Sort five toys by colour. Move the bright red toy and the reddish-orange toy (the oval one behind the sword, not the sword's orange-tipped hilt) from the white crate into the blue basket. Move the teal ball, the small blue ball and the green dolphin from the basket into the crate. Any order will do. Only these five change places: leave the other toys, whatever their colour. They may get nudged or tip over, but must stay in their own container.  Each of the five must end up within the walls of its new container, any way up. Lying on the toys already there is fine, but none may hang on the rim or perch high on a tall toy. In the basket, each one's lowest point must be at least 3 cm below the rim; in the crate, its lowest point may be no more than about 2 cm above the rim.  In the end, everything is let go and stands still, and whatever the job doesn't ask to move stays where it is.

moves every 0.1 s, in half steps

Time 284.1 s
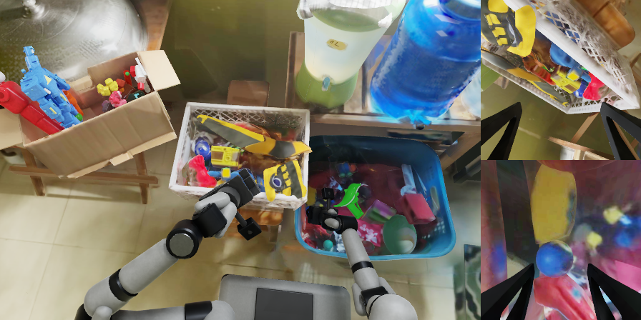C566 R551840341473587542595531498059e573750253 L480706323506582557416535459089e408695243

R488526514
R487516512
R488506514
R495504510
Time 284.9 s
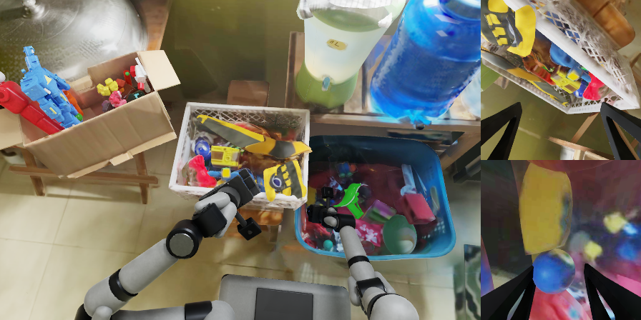C566 R551844344472586542595532498052e570748258 L480706323506582557416535459089e408695243

R498504499502500501490
R502504499502500501490
R502502501502500499490
R504502499499500498495
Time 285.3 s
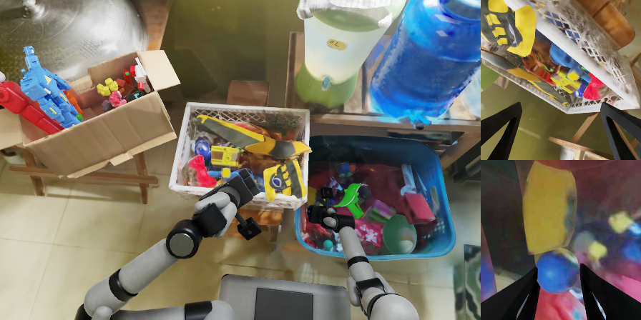C566 R550844344471586543595532499043e570748258 L480706323506582557416535459089e408695243

R504502499499502498490
R504502499500502500495
R504502499500500500495
R505496496500500500495
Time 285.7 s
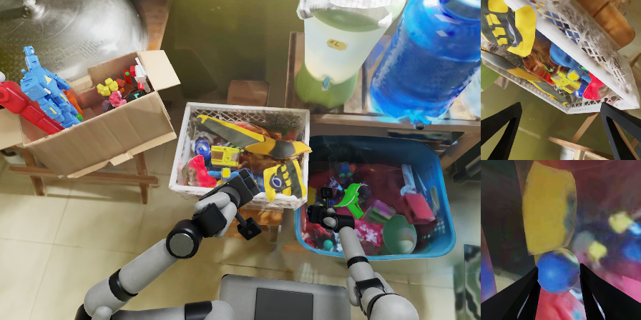C566 R550844344471586543595532499042e570748257 L480706323506582557416535459089e408695243

R505488496500500500505
R510474493499498498500
R517460495
R518444499502490493505
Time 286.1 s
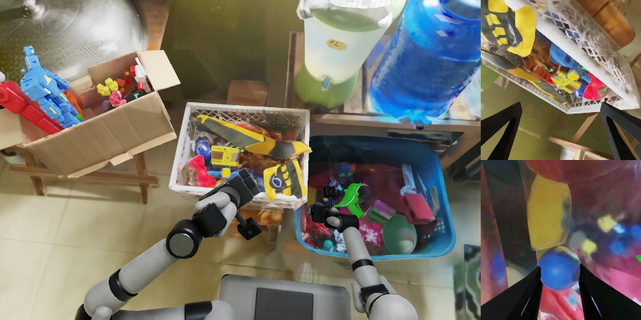C566 R553838343472586543595531500039e574749253 L480706323506582557416535459089e408695243

R521436500505484488500
R524430503508478485500
R529430506509474481500
R527436506507474481500
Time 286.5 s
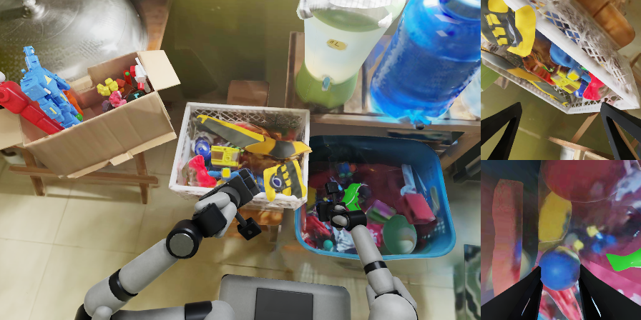C566 R557826343475587543597520516038e583747250 L480706323506582557416535459089e408695243

R526434515510476484500
R516450512507482489500
R511472503502488491500
R502488499501492496500
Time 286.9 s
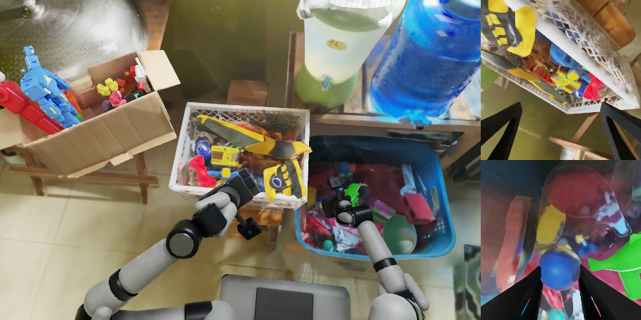C566 R561818345477587544596513526038e588743250 L480706323506582557416535459089e408695243

R496492501
R497492503
R497492503
R497492503
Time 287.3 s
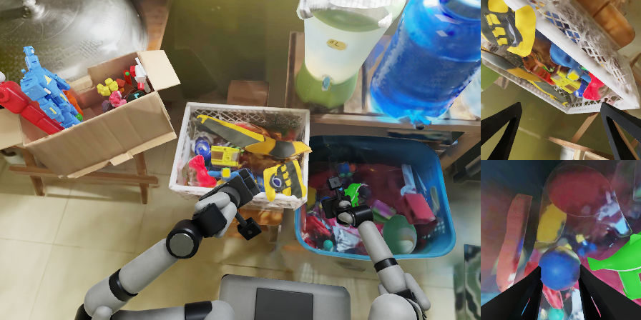C566 R561818345477587544596512527038e589743250 L480706323506582557416535459089e408695243

R497494503
hold
hold
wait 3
R502488506499498498500 L491496497501496498500
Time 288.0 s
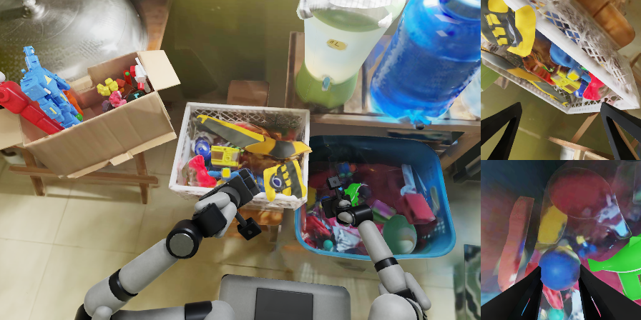C566 R560817345476587544595512528038e589742250 L480706323506582557416535458089e408695242

R501474510501494496500 L479492494503494495500
R501450523502488493500 L460484487508488491500
R502436529502484493500 L450482480509484489500
R507440529504486493500 L452486479507484489500
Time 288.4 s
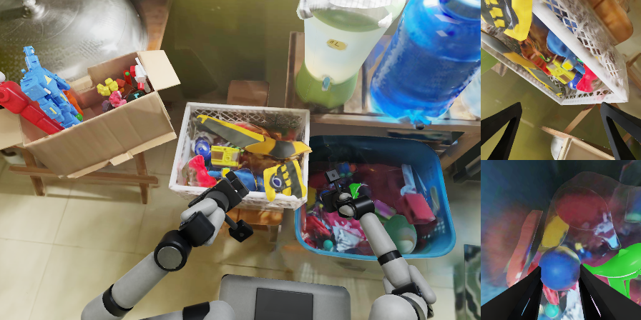C566 R560807349475587543593508536038e591737254 L473702321506578562422543454089e407701235

R509440529503486491500 L452486481508484491500
R505440524501484489500 L448484480510484491500
R505432530503484491500 L443482478509484489500e511558453
R506446527506490492500 L459490483505488490500e510548472
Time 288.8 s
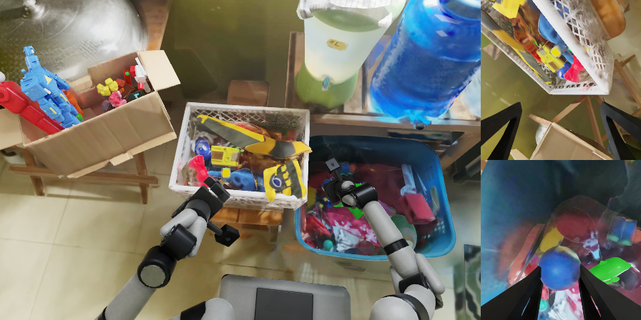C566 R560795355476587543589502546038e594729259 L463700317505575566431550448089e409709225

R507450523504488493500 L464476484510488491500
R504446522502484491500 L455474482512484490500
R508436527501484489500 L446478479509482489500
R511446530503490491500 L462488484506488492500
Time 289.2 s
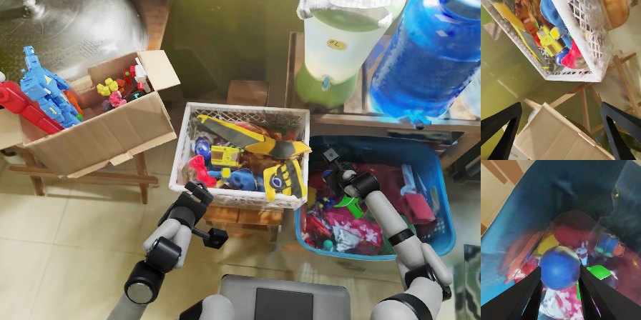C566 R560783360476587542583496556038e596721264 L455695314502569572439558446089e412717219

R509452524502490491500 L459488483506488492500
R508452520500486492500 L451484482507486489500
R510440526502484491500 L441478478510482486500e526542475
R513444529506492492500 L460486485507488489500e519534488
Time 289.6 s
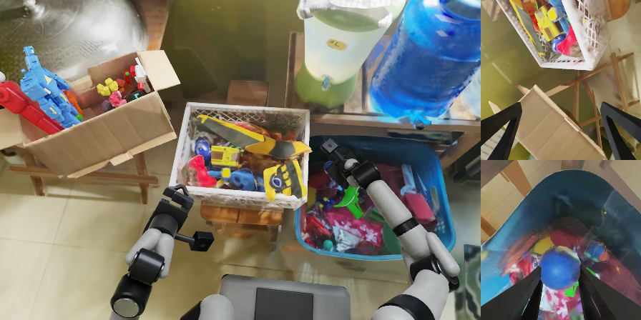C566 R560773364476588540577492564038e597712268 L445692310500565576449566444089e416722214

R511444530506492492500 L462484484508488491500
R503448524502486491500 L455484482508486491500
R505438530503484491500 L443478478509482489500
R505440532506488494500 L459484483506486492500
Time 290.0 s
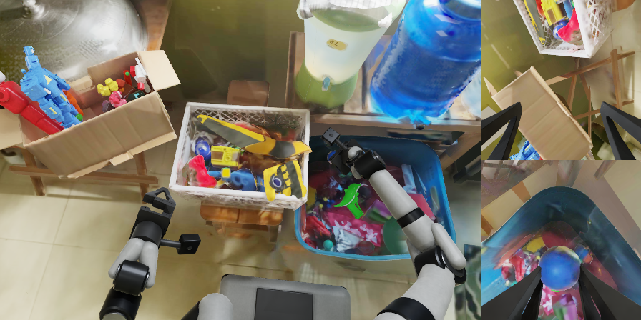C566 R561762369477589540570486570038e596703271 L437688307497560580459572444089e419727211

R498444528505490494500 L459486483508486491500
R493446525502488493500 L449482482509484489500
R488436529503484491500 L437474477512480486500
R488444529506490494500 L458482486508486491500e513518502
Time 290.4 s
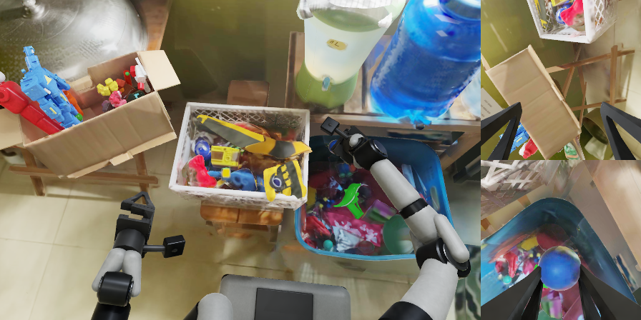C566 R561751373479590539563482576038e594695274 L428685304493556583469578445089e422730209

R480448525505492496500 L460484485508488491500e512518505
R475450520503492495500 L451480482509484489500
R470438524502490493500 L439478477510480486500
R473446523505494494500 L459484483508486491500
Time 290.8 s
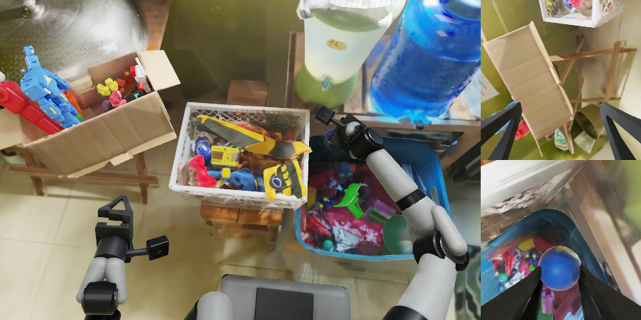C566 R557740377480590540557478579038e590688277 L420682301489552585480582447089e424732209

R470450519505494494500 L464486486506488494500
R468454518502494493500 L460484485508488493500
R462446520502494493500 L450478480509484489500
R468448518503496497500 L464484486508488491500
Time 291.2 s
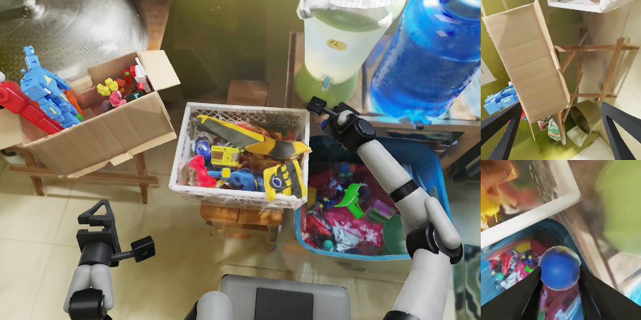C566 R551730381482590541553474581038e585682280 L412679298485549586489586450089e425733209

R464454513503494495500 L478490490505492496500
R460458514500492492500 L483492493503494497500
R450454515499490490500 L481490491505494496500
R433454512501484489500 L486492494503496497500
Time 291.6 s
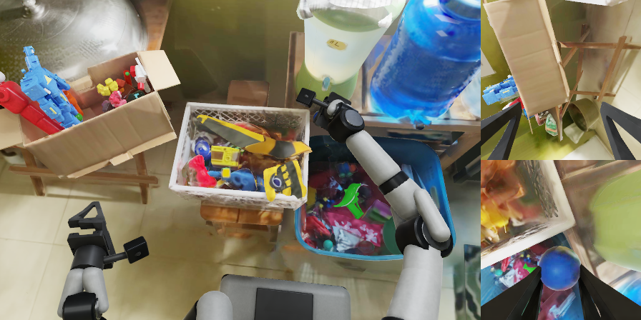C566 R544722383485591539547472584038e577676282 L409678297483547586493587451089e425733209

R420468505500480487500 L493496496
R427484501497482490500 L495496497
R431508500495482489500 L497496497
R435526501494484487500 L498496499
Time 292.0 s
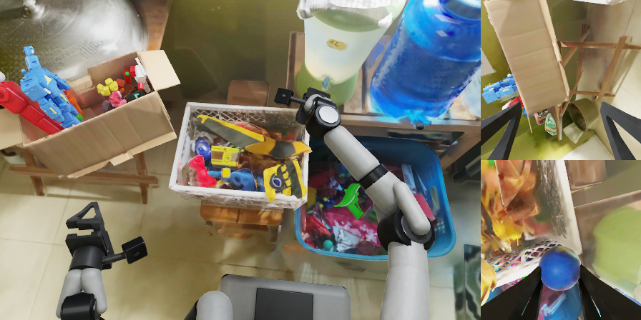C566 R531721383489593535534470589038e568673285 L409677297483547587493587451089e425734209

R441532497495486489500 L498496499
R451546498495490491500
R470562505496496493500
R476574505494498494500
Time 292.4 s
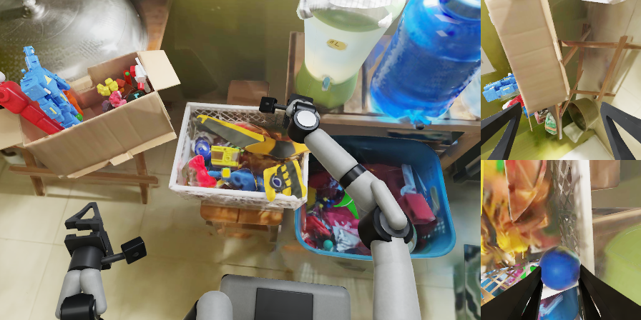C566 R523729384493595532527471592038e559675287 L408677297483547587494587452089e425734209

R482554501
R484542501
R489540505
R494542506
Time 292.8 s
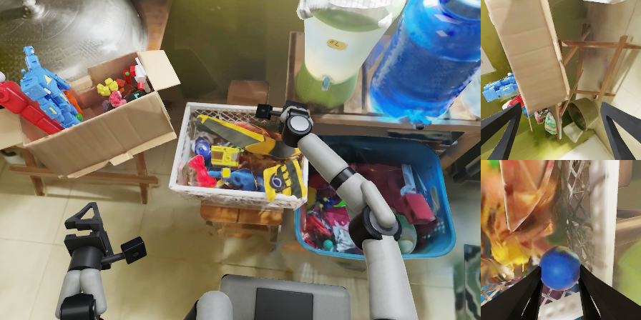C566 R521738384494595531526472592038e556679288 L408677297482547587494587452089e425734209

R492540502498500499500
R493528504
R489522503
R490520503
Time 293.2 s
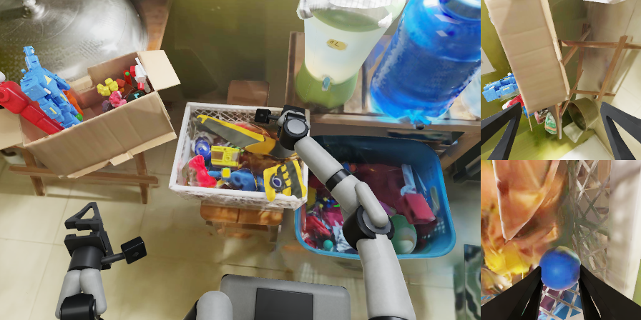C566 R521743384496595529525472593038e553682289 L408677297482547587494587452089e425733209

R497518503
R497516505
R495516504
R495516504
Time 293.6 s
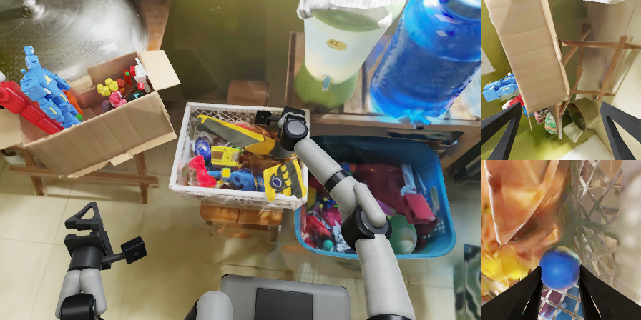C566 R521746384496595529525472593038e553683289 L408677297482547587494587452089e425733209

R495510504502500501514
R494504502502500501514
R494502502501500502510
R494502502
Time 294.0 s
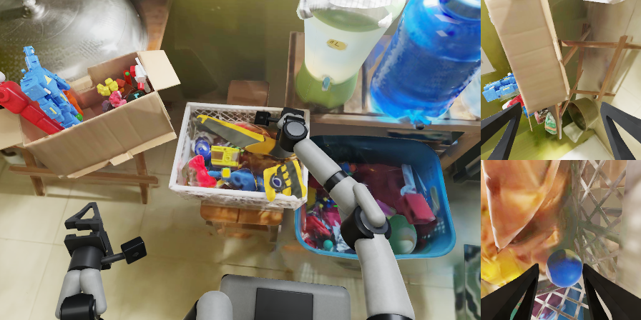C566 R521747385496595530525472593050e553684289 L408677297482547587494587452089e425733209

hold
hold
R496502499
hold
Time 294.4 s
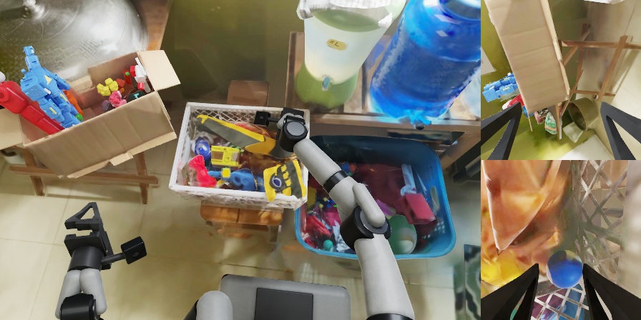C566 R521747385496595530525472593050e553683289 L408677297482547587494587452089e425733209

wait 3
R500488500
R499478498
R503450495
R503424491501500502500
R505400490502500508500
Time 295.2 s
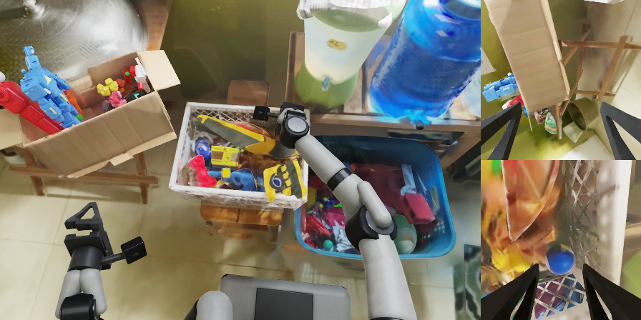C566 R519737384492595531525472593050e555679288 L408677297482547587494587452089e425733209

R508396485502500512500
R492404480500502521500
R472410475498502528500
R451440471495500526500
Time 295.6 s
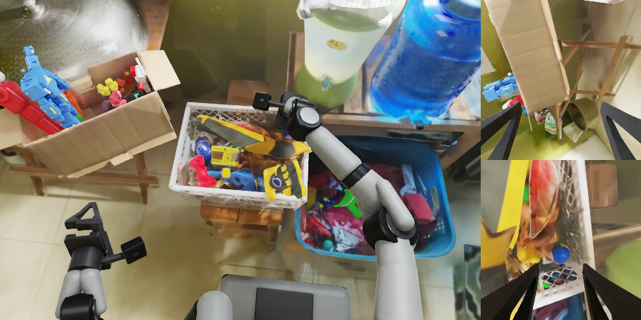C566 R514719380478592531528476593050e562673286 L408677297482547587494587452089e425733209

R443462471494502521500
R439474471496504520500
R454482480498502513500
R449486476496500514500
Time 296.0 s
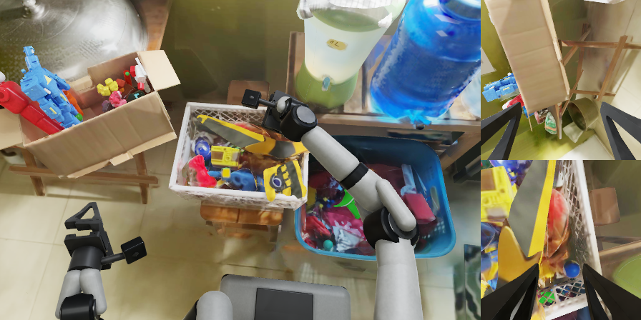C566 R504712376468590530533481593050e562673287 L408677297482547587494587452089e425733209

R444486473493504517500
R430480469494502521500
R442488476496498514500
R446500473493502511505
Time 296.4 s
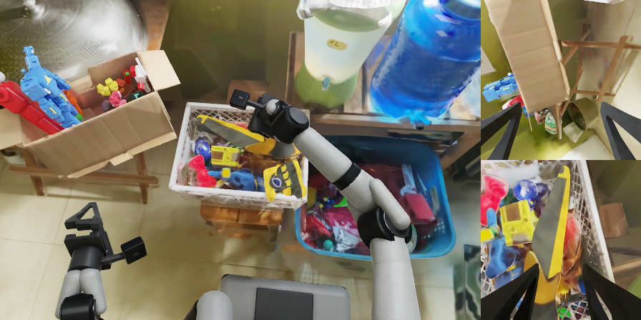C566 R494709372459586528536487592051e559675288 L408677297482547587494587452089e425733209

R443506469491510513505
R426506462490508516500
R447504470493502511500
R454514472492506507507
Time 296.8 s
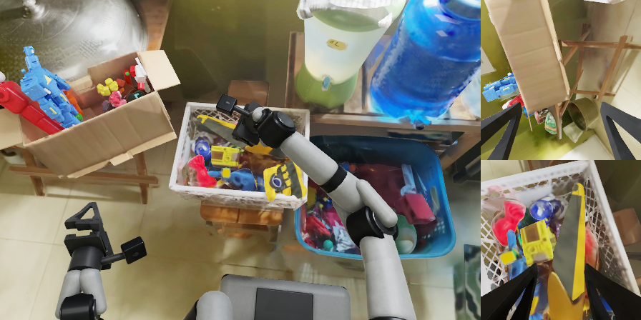C566 R483710367454584527542494590055e554680289 L408677297482547587494587452089e425733209

R451524471490512507507
R431532458486512508505
R443520465490506507500
R446518468490506507507
